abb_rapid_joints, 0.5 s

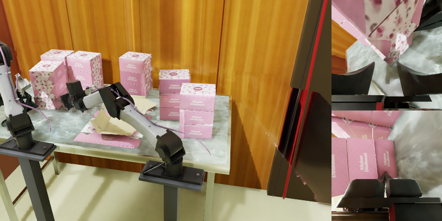R joints 63 166 135 15 15 85, 352 357 50, 65 71 -26, -6 -29 -95, 0. L joints 57 102 37 7 73 81, 298 489 52, 89 -39 -25, -46 -79 -40, 69. Camera -822 -501 760, 84 23 -50, 26 -97 0
T_ROB_R: MoveAbsJ [62.8,165.8,135.1,15.1,14.6,85.3], vmax, fine, tool0;
T_ROB_R: g_MoveTo 0.0;
T_ROB_L: MoveAbsJ [57.1,102.2,37.1,7.3,73.0,80.9], vmax, fine, tool0;
T_ROB_L: g_MoveTo 68.8;

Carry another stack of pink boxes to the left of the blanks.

T_ROB_R: MoveAbsJ [61.7,152.9,119.4,20.0,13.3,84.7], vmax, fine, tool0;
T_ROB_R: g_MoveTo 0.2;
T_ROB_L: MoveAbsJ [62.1,98.5,40.9,-11.4,75.3,101.0], vmax, fine, tool0;
T_ROB_L: g_MoveTo 68.2;
